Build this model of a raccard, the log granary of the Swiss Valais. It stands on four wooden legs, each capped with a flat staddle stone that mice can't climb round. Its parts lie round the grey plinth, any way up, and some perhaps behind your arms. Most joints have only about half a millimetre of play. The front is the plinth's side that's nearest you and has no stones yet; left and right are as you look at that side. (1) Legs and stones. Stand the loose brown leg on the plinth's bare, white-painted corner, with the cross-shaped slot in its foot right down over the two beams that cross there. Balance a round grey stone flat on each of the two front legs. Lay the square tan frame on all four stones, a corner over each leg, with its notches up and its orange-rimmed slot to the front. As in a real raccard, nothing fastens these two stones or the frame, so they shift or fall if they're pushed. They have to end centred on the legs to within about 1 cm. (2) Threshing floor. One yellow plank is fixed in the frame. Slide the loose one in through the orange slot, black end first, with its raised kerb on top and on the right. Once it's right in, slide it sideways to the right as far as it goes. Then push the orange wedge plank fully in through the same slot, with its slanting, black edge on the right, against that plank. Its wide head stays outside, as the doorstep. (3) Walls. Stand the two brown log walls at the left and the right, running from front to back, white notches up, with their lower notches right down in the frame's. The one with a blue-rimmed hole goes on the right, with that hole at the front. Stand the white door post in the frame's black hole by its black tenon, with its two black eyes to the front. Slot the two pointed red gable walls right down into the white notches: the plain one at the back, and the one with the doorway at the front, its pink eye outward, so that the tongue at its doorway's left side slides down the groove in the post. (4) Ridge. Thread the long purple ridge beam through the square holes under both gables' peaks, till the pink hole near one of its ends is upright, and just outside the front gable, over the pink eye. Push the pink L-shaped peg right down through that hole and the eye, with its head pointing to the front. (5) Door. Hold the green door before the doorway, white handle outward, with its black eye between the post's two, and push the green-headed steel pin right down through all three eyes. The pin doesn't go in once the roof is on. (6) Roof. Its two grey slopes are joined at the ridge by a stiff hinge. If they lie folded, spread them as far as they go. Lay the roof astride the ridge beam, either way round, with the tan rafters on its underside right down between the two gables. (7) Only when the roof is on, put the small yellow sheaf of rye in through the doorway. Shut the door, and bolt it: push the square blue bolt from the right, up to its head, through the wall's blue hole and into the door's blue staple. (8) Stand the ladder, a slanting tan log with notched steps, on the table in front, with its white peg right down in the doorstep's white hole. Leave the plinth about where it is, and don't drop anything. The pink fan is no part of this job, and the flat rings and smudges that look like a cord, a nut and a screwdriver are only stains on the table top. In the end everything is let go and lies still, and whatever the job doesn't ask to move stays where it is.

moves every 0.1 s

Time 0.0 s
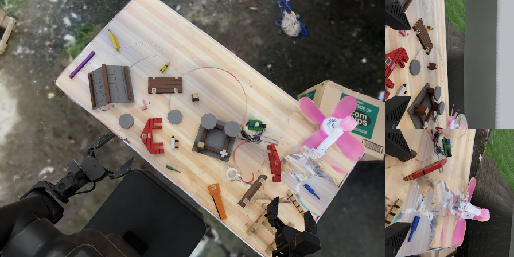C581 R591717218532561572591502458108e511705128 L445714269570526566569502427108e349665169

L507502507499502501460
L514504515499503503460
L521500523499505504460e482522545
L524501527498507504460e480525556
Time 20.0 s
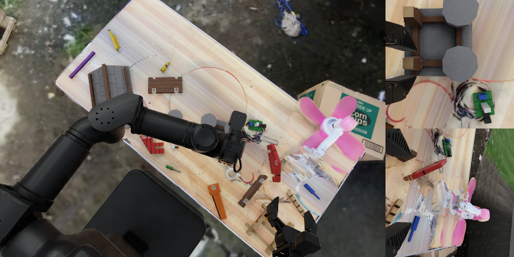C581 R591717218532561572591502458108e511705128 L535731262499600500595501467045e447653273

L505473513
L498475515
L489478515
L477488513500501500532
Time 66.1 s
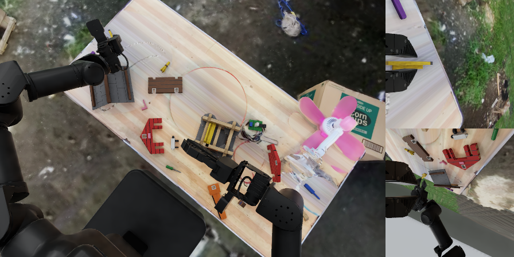C581 R496689266422530555454413482021e557671157 L414733385473571565592500538021e378648285

R504499468491514510500e505503439 L499502499
R503500467490514509500 L499502499
R501499468491513509500 L499502499
R500498470491513510500 L498502499
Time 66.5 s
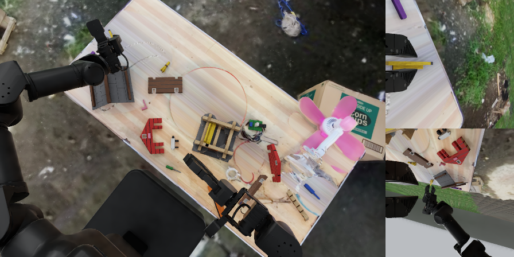C581 R498687253432527569467406504021e558670131 L414733385473571565592500538021e378648285

R497498473490513510500
R495498475490512510500
R495499483494506506500
R493499488493505506500
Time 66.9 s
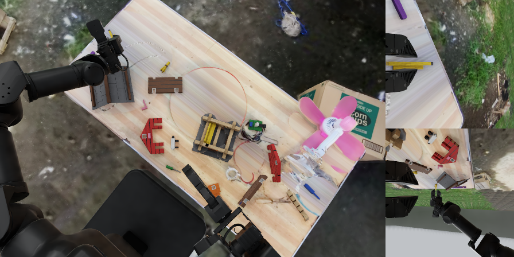C581 R498686245440528575480404519021e558663116 L414734385473571565592500538021e378648285

R493495492492508508500
R490496490493506506500
R491498492495504505500
R493497494496504504500
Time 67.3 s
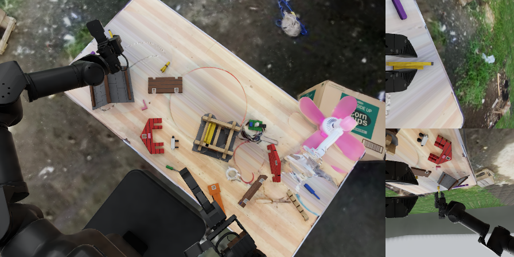C581 R495684243444529578490405529021e558658111 L414734385473571565592501538021e378648285

R494497495496504504500
R493497494496503504500
R494498495496503504500
R494498496496503503500
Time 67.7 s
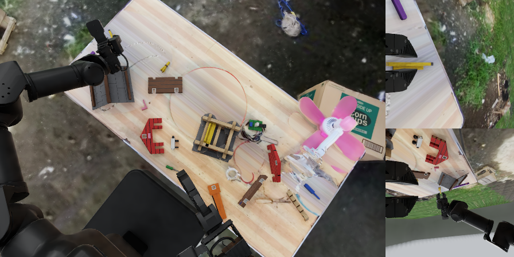C581 R493683241447531579497406535021e558656109 L413734385473571565592501538021e378648285

R496499497
R498499498
hold
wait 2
L499507507
